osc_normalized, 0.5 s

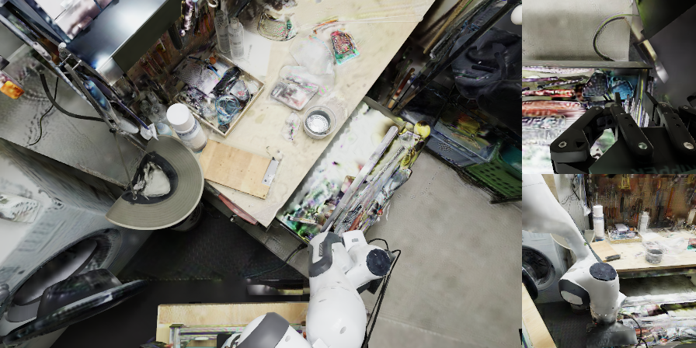R 316 -372 -124, -1 1 -100, -80 60 1, 36. Camera 369 -73 1013, 23 0 -97, -1 -100 0

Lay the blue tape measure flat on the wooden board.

[0.001, -0.004, 0.000, 0.000, 0.000, 0.000, 0.19]
